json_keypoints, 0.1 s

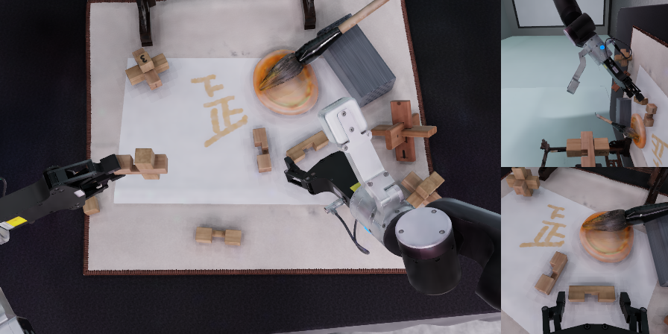R 430 -86 34, 69 39 -61, 49 -87 -1, 70. L 367 166 185, 39 -92 0, 1 0 -100, 17. Camera 143 -5 860, 31 1 -95, -3 -100 -2
{"right": {"points": [347.9, -133.6, 107.6, 408.1, -47.2, 34.5, 452.3, -125.6, 33.8]}, "left": {"points": [319.4, 276.7, 185.1, 366.7, 166.5, 166.3, 366.4, 166.3, 203.7]}}

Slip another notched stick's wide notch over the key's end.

{"right": {"points": [357.8, -127.4, 99.4, 417.9, -40.8, 26.4, 462.5, -119.4, 25.8]}, "left": {"points": [319.3, 276.8, 185.1, 366.7, 166.5, 175.0, 366.5, 166.4, 195.0]}}
